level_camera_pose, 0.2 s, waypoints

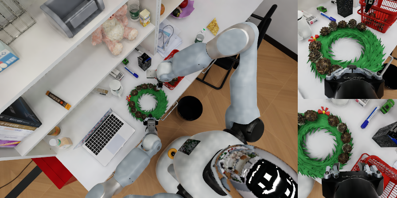R 60 1093 407, -9 99 15, 4 -14 99, 55. L 11 1189 223, -2 74 67, 100 0 4, 0. Camera 1227, 0 96 27, 100 0 0
R515773352491599515504486599055 L503797306498574567600500504000

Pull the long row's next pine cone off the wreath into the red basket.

R513780350492599515506486599056
